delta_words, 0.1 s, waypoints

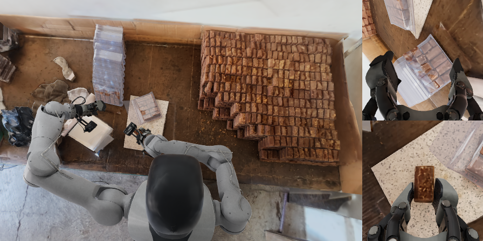R -242 1230 218, -51 77 38, 60 0 80, 32. L -448 1150 339, 64 72 26, -67 69 -27, 86. Camera 1290, 0 97 23, 100 0 0

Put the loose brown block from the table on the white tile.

R left 24 down 11 near 13 tipaway 0 close 32 L right 0 tipaway 0 open 1
